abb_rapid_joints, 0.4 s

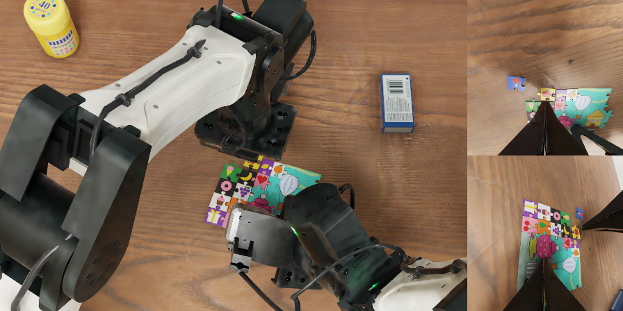R joints 43 104 29 33 2 -44, 281 12 15, 55 49 -68, 83 -21 52, 0. L joints -29 126 93 -57 1 -13, 362 46 33, 0 -1 -100, -27 -96 1, 0. Camera 5 1 850, 39 7 -92, 6 -100 -5
T_ROB_R: MoveAbsJ [43.4,104.2,28.9,32.6,1.5,-43.9], vmax, fine, tool0;
T_ROB_R: g_MoveTo 0.0;
T_ROB_L: MoveAbsJ [-28.9,125.7,92.7,-56.5,0.8,-13.3], vmax, fine, tool0;
T_ROB_L: g_MoveTo 0.0;

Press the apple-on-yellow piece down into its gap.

T_ROB_R: MoveAbsJ [43.2,106.2,27.6,31.0,1.0,-44.1], vmax, fine, tool0;
T_ROB_L: MoveAbsJ [-28.9,125.4,91.4,-52.1,-0.9,-13.2], vmax, fine, tool0;
